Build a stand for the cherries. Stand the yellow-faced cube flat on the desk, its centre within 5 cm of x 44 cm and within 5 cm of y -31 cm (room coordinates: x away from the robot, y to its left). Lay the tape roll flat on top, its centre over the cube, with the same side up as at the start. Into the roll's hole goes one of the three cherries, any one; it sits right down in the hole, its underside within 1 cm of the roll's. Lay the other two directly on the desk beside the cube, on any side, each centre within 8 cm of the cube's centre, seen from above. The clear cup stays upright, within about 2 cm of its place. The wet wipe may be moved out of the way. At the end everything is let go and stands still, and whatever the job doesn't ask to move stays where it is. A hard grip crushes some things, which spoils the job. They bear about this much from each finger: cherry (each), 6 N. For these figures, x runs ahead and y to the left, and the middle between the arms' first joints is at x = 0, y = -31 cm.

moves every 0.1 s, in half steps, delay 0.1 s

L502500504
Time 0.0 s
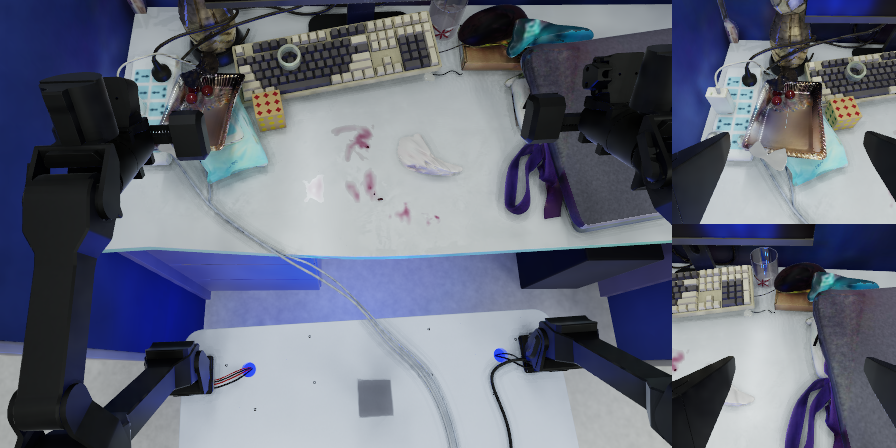C571 R584643343492564577600503507087 L435642339498564577600497506087

L505504514496500498500
L512508529490498495500
L519512542486498495500
L526520554481498492500
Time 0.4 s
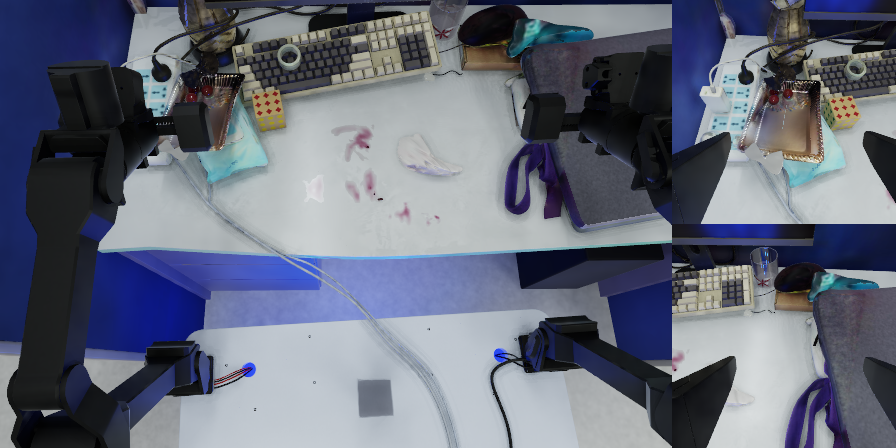C571 R584643343492564577600503507086 L437643343498567574600495506086

L531528565479496492500
L537538571477494492500
L544550574474494494500
L550560574472494496500
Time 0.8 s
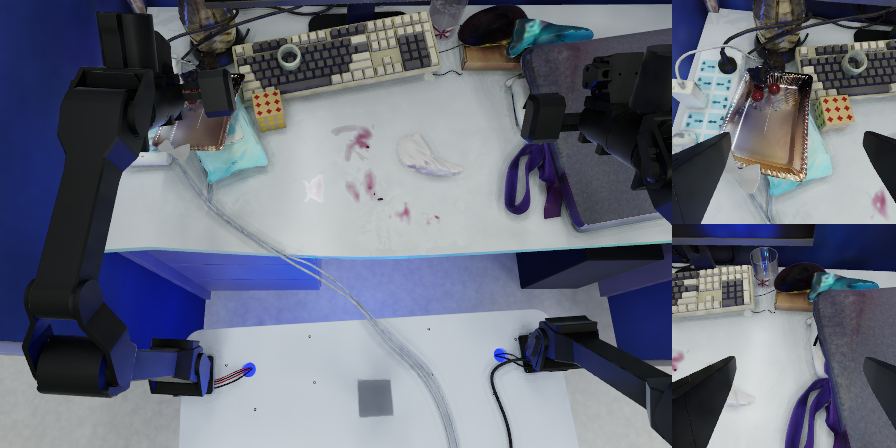C571 R584643343492564577600503507086 L443650356500578562599492510086

L554570573472494496500
L557578567474494498500
L558582557476494500500
L556586547478494502500
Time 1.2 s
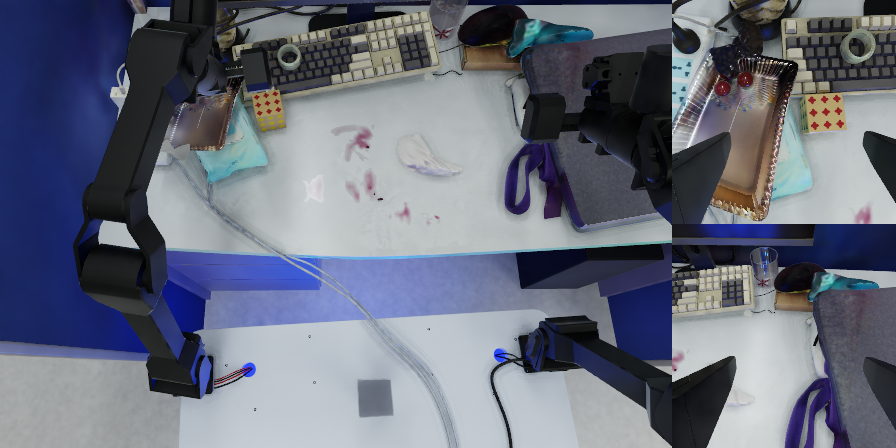C571 R584643343492564577600503507086 L454665369499589546598493516086

L553584536480494502500
L548576528482494503500
L539564519486496503500
L527548512490498501500
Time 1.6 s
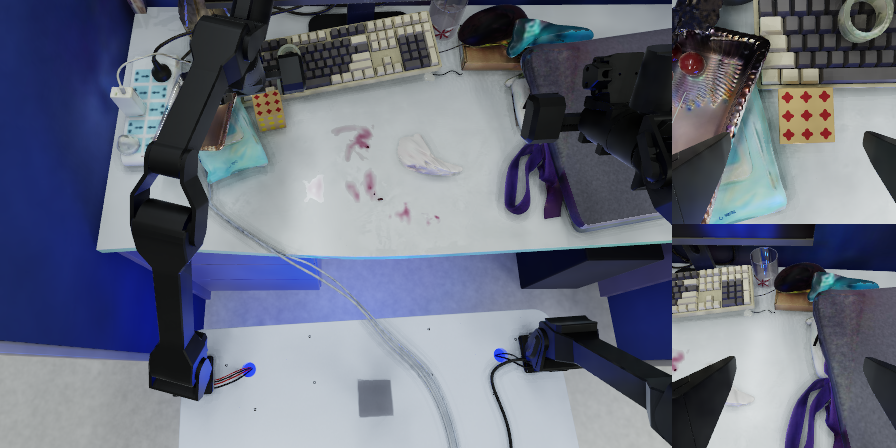C571 R584643343492564577600503507086 L464682376495594534598498521086

L515530507494498502500
L506510502
hold
hold
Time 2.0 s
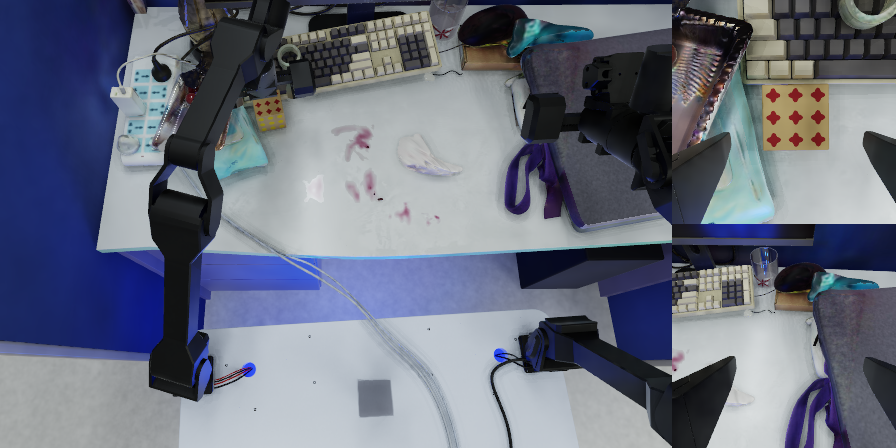C571 R584643343492564577600503507086 L467687377494595530598500522086

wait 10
L500512504500500500480
L499520508500498500480
L501526510500498500492
L501526508500498500509
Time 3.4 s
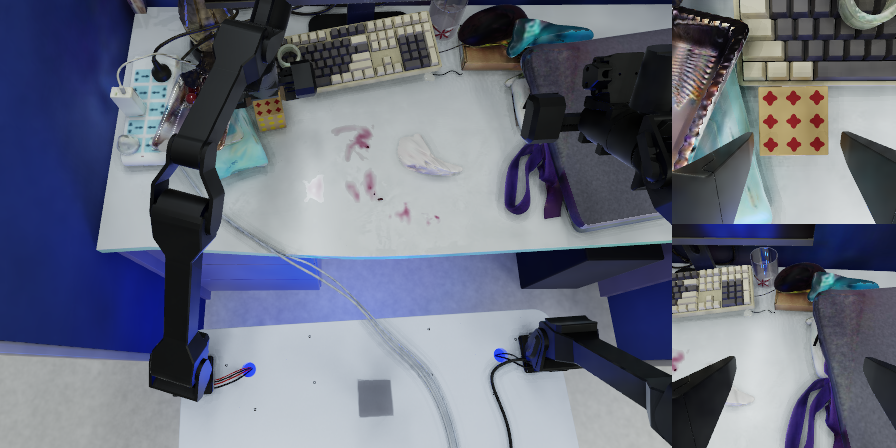C571 R584643343492564577600503507086 L467690378494595530597499522063

L499526508
L497526508
L500518504
L500516504
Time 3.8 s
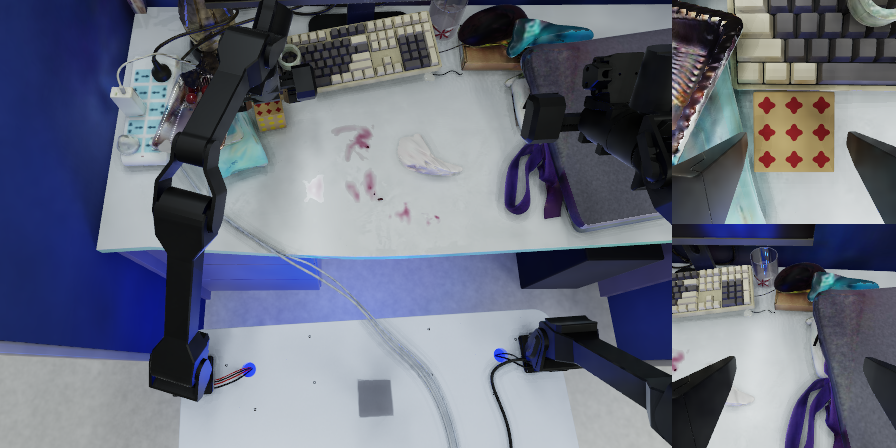C571 R584643343492564577600503507086 L467694379493595530597500523065

L500518504
L500518504
L500518504
L500514504
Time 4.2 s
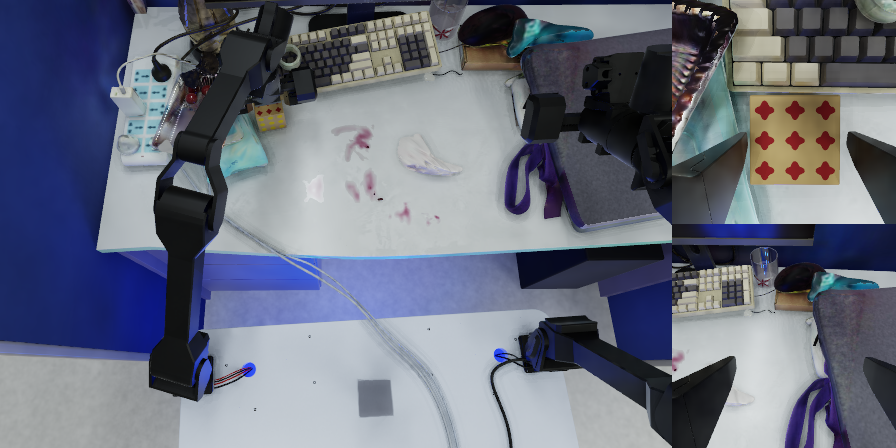C571 R584643343492564577600503507086 L467697380493595530597500524065

L500510502
L500508502
L500506500
L500504500500502500485
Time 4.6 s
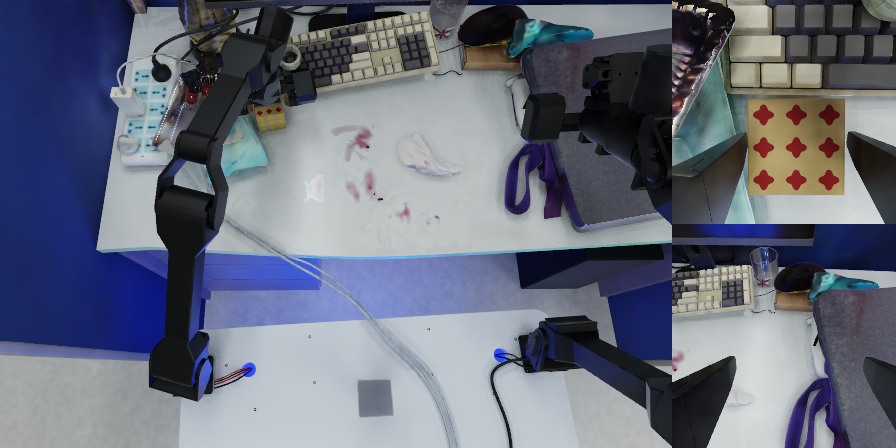C571 R584643343492564577600503507086 L467699381493595530597500524065

L500504500498502500485
L502500500500500498494
L500500500500500500495
L502500498500500500495
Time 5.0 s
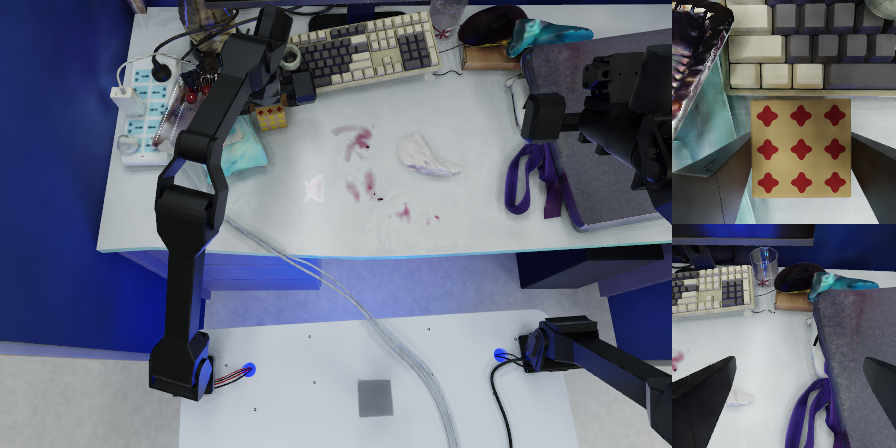C571 R584643343492564577600503507086 L466699381493595530597500523055

L500500500500500500495
L502490498500500500505
L504476498
L506470498
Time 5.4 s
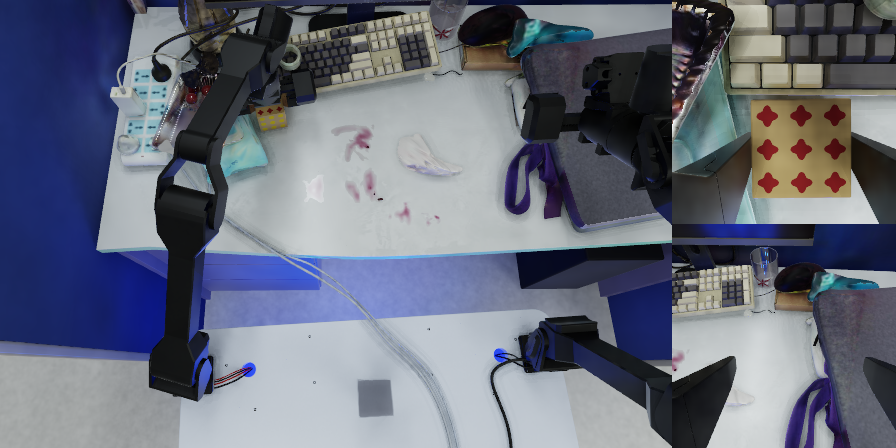C571 R584643343492564577600503507086 L467698381493595530597500523055

L506470498
L502484498
L500494500
hold
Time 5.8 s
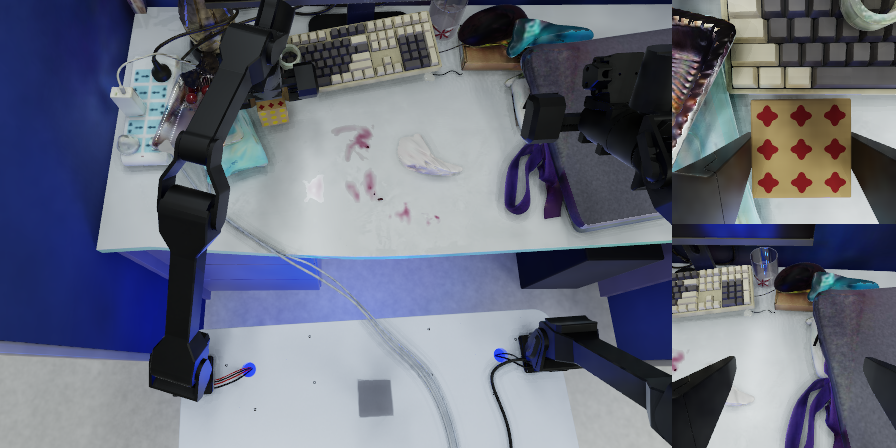C571 R584643343492564577600503507086 L468694380494595530597500522055

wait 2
L518502495500510500500
L568502479498534500500
L624502456498564500500
L660500434498584498500
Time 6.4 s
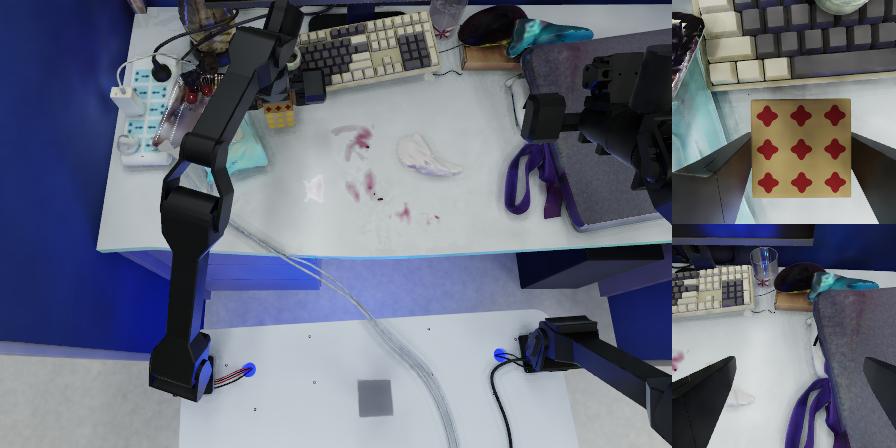C571 R584643343492564577600503507086 L476694377498595530600500508055

L661502422500588498500
L632502424502576500500
L584500447502552500500
L532498478502522500500
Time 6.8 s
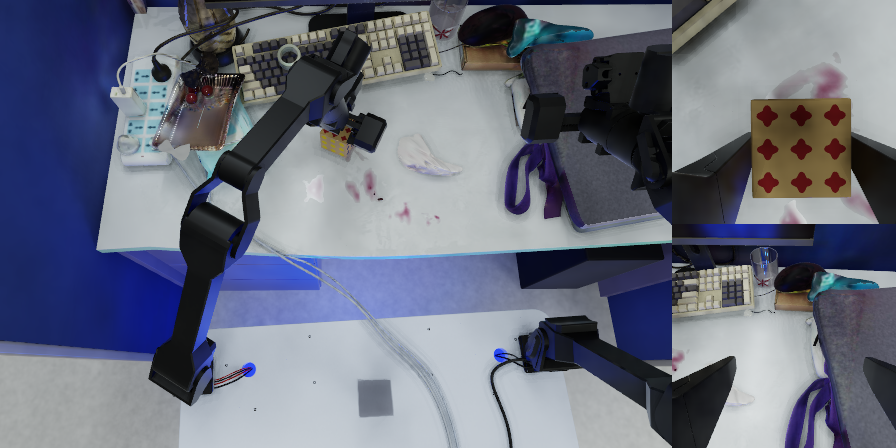C571 R584643343492564577600503507086 L505695362515596525589498454055

L504498496
hold
hold
hold
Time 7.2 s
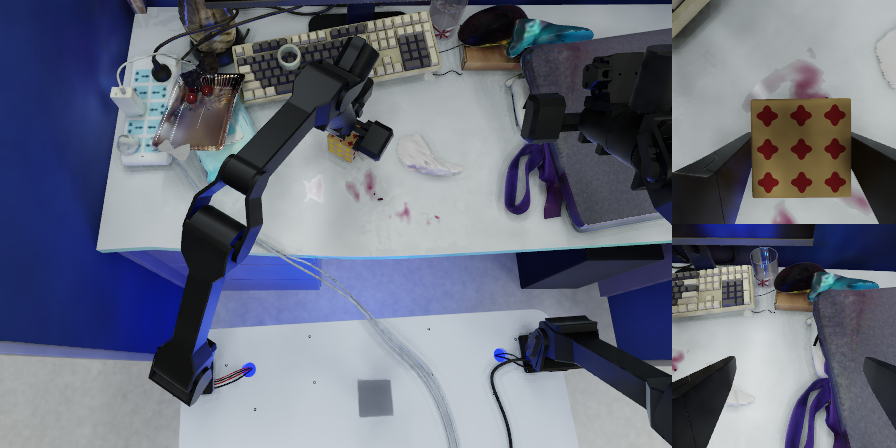C571 R584643343492564577600503507086 L507695360517595525586498449055

L500510500
L500520498
L500518500
L500512500
L500512500
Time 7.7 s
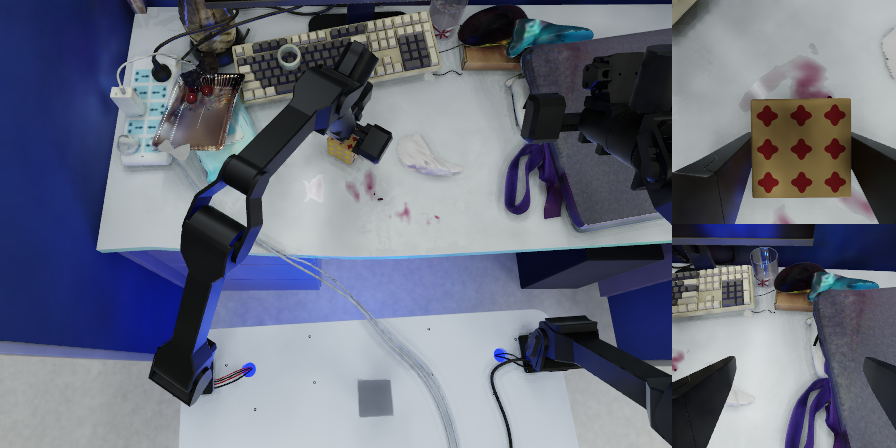C571 R584643343492564577600503507086 L507697360517595525586498449055

L500514500
L500508500
L500502502500500500514
L500502500500500500514
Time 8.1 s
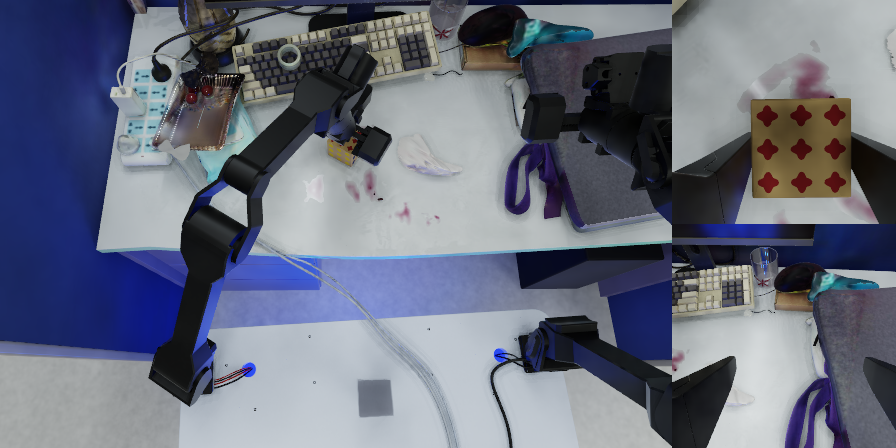C571 R584643343492564577600503507086 L507699360517595525586498449057

L500500500500500500509
hold
hold
hold
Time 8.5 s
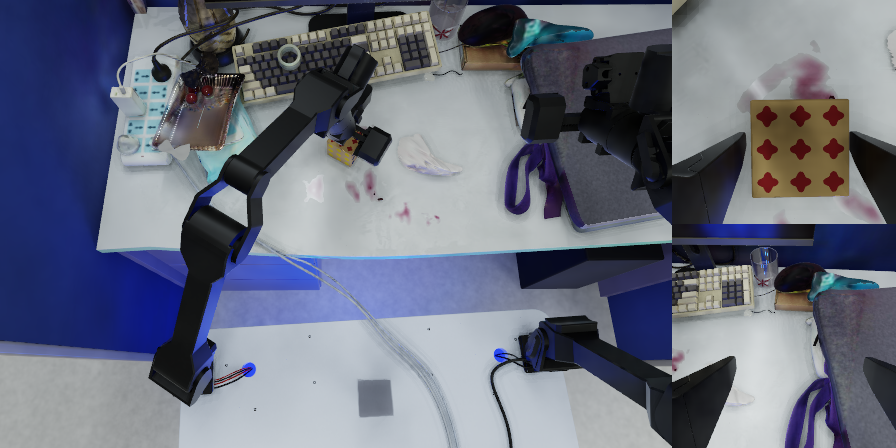C571 R584643343492564577600503507086 L507699360517595525586498449067

hold
L500490500
L500476500
L500468500
L500470500
L500470500
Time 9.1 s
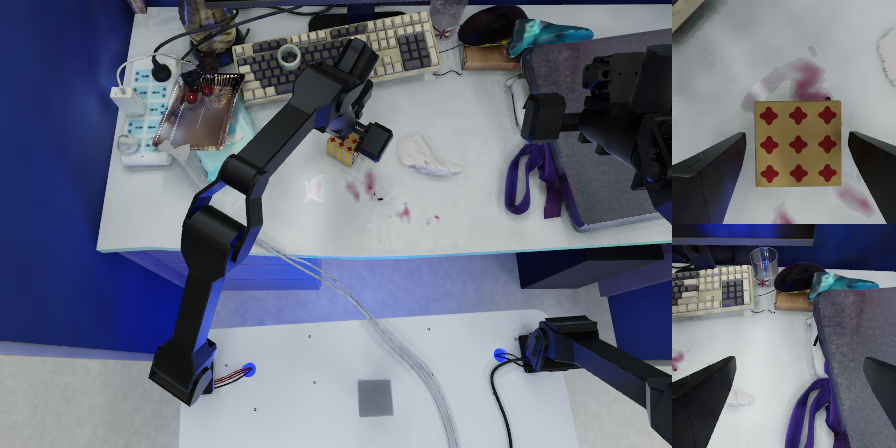C571 R584643343492564577600503507086 L507695360517595525586498449067

L500470500
L500482500
L500494500
hold
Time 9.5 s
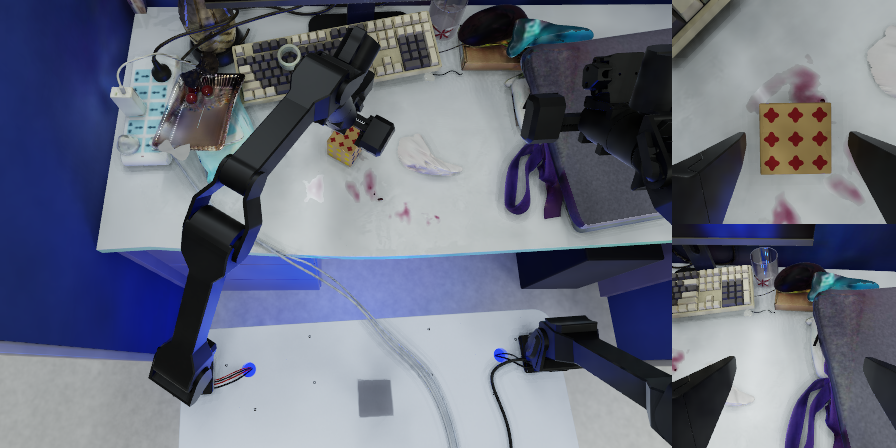C571 R584643343492564577600503507086 L507690361517595525586498449067

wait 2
L495500514504498498500
L478500548512490495500
L455498593523484492500
L430494625533478491500
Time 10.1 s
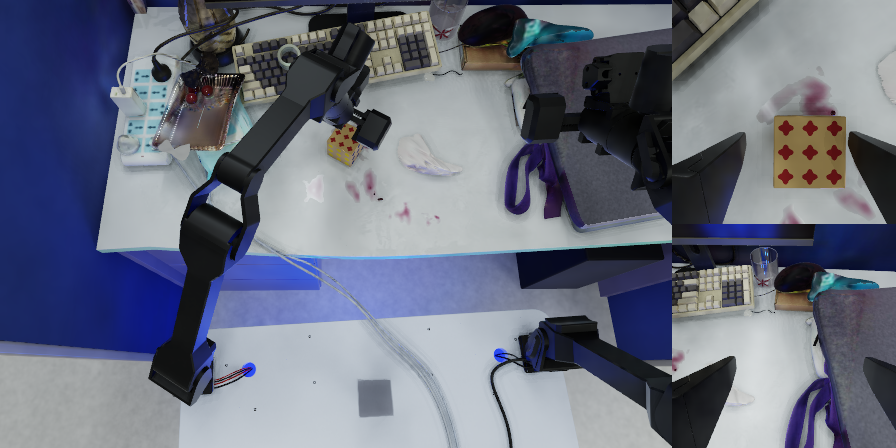C571 R584643343492564577600503507086 L505690367518593531588499453067

L411488639539474489500
L397484636541472491500
L394480620537474493500
L409482591530478496500
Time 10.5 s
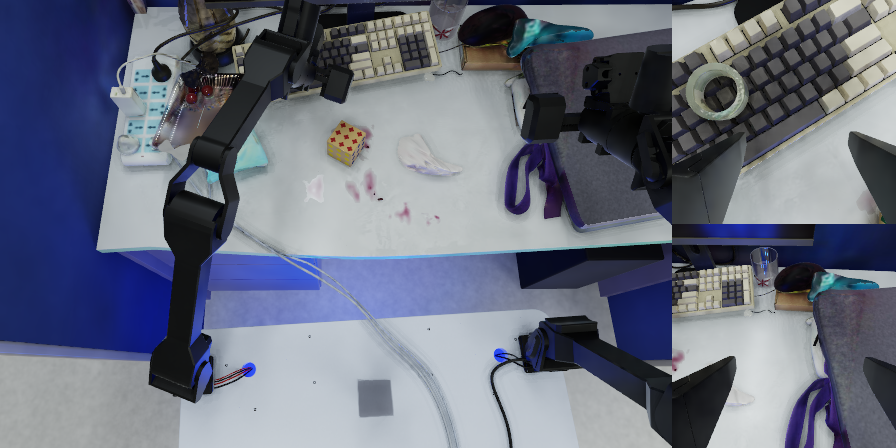C571 R584643343492564577600503507086 L486688394515581557595503470067

L441486556520488498500
L478494522508496499500
L498500504
hold
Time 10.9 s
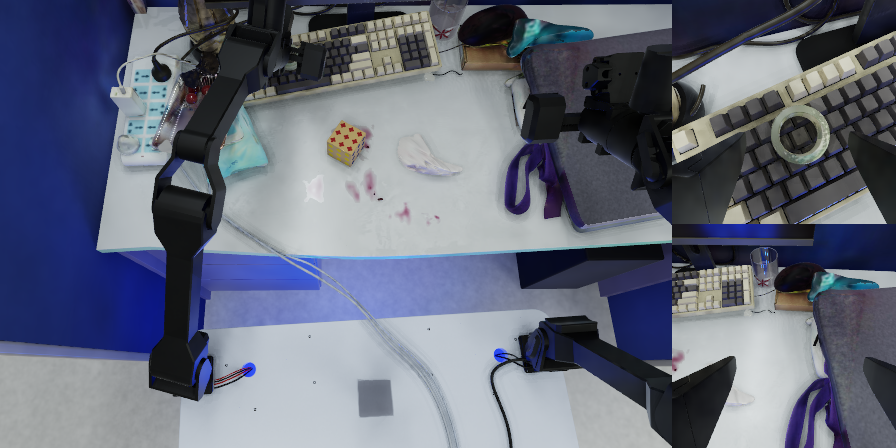C571 R584643343492564577600503507086 L476686405511573567598505478067

hold
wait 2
L502510506
L505518510
L503524514502500502500
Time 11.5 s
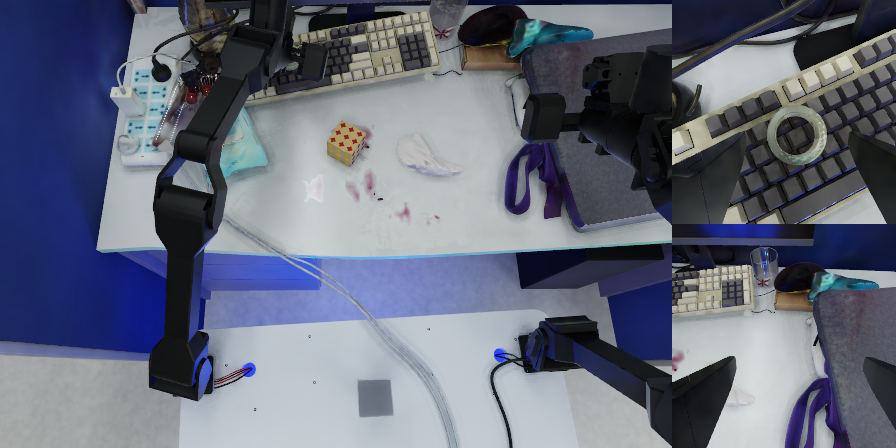C571 R584643343492564577600504507086 L476688405512573567597505478067

L505526514
L503526514
L501522514
L501514510
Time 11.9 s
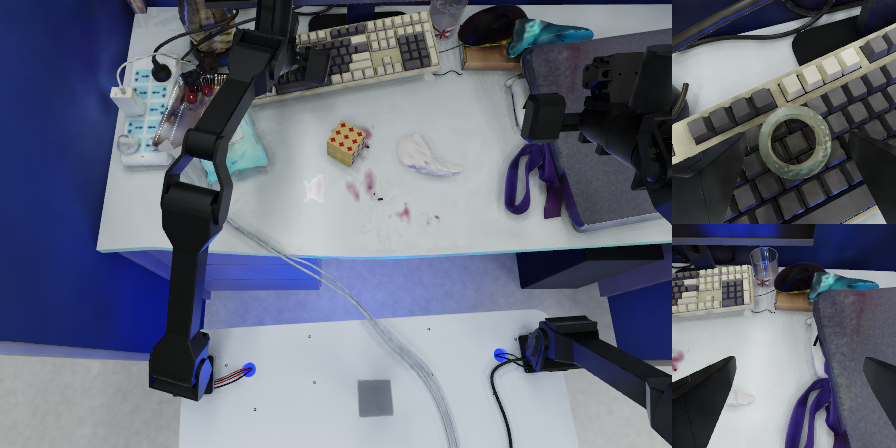C571 R584643343492564577600504507086 L478693408512573567597505478067

L501510508
L501510508
L500510504
L500506504
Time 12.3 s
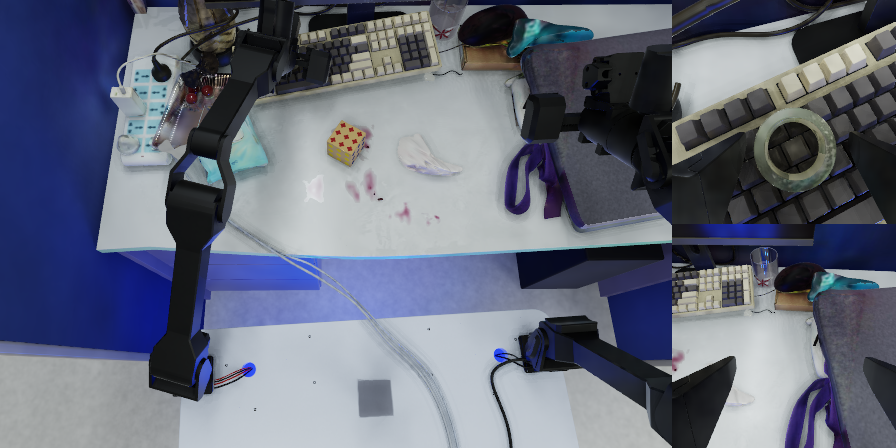C571 R584643343492564577600504507086 L478695409512573567597505478067

L500502502502500500477
L500502502502500500477
L500502500500500500489
hold
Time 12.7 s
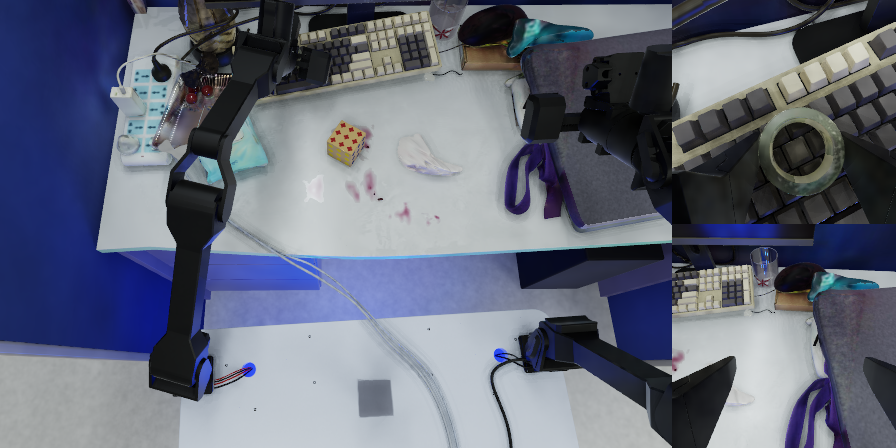C571 R584643343492564577600504507086 L478696410512573568597505478047

hold
hold
L498488496
L497478492
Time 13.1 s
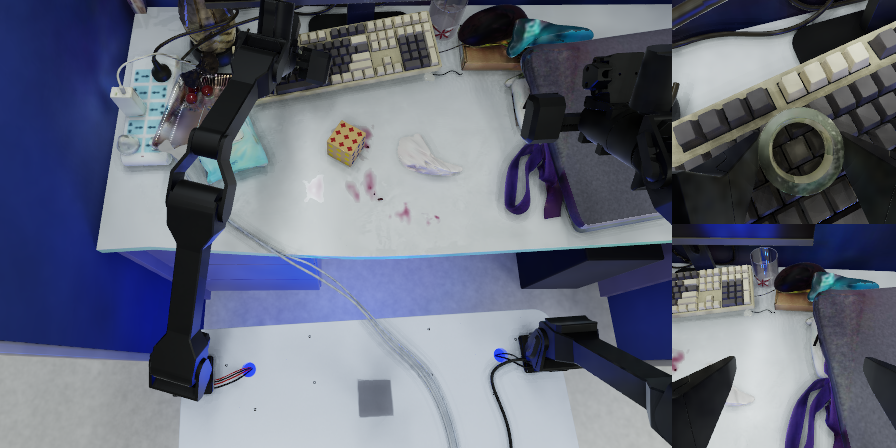C571 R584643343492564577600504507086 L478696410512573568597505478047

L497474490
L497472492
L497472492
L497472490
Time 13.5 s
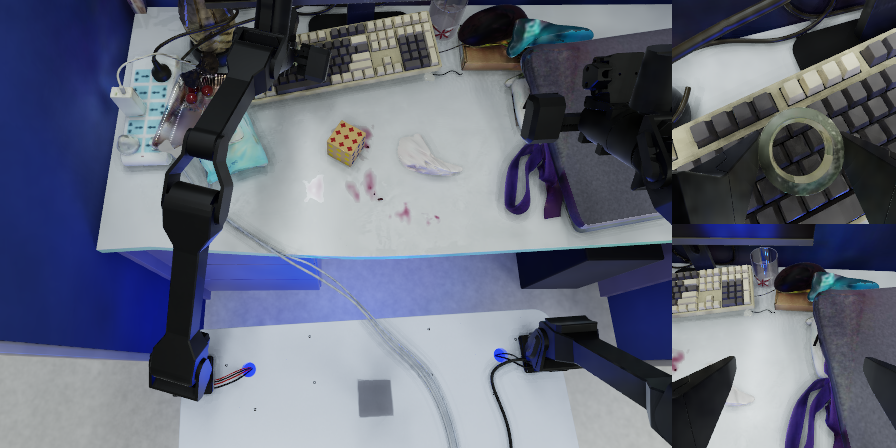C571 R584643343492564577600504507086 L477691408512573568597505478047

L498482494
L500494498
hold
hold
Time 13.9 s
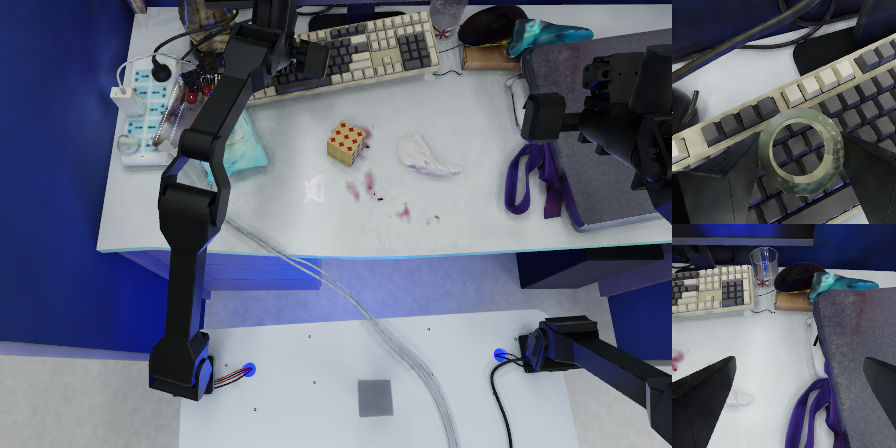C571 R584643343492564577600504507086 L477688407512573568597505478047

L517500483496504500500
L563502439488514499500
L614506381478528500500
L636508332472534502500
L625512313472536502500
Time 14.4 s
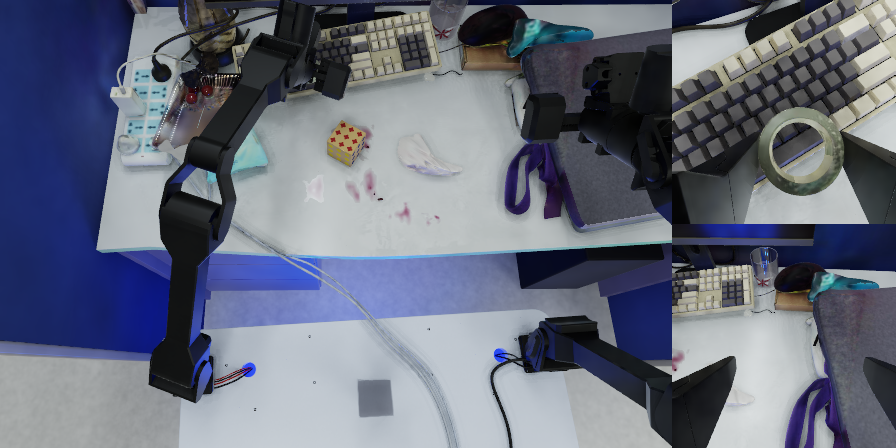C571 R584643343492564577600504507086 L492688391519579558594503466047

L592514329474530504500
L551508384482520503500
L516502451492508501500
L501500492
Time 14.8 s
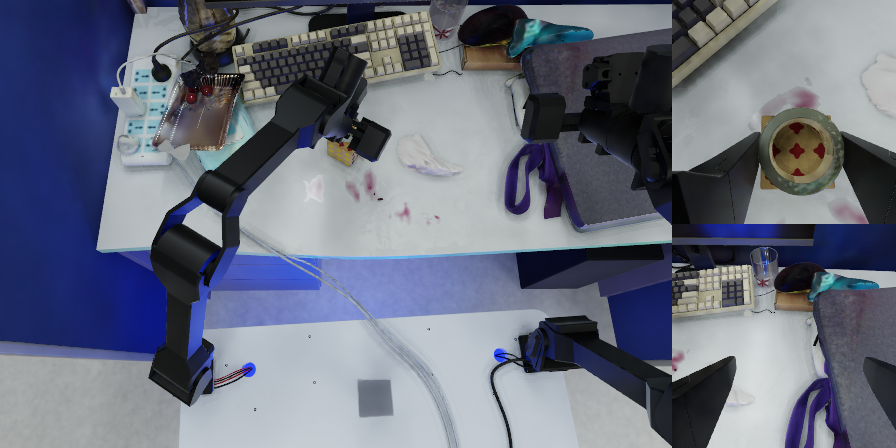C571 R584643343492564577600504507086 L508690362526587542586498449047

hold
hold
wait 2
L500506500
L502512498
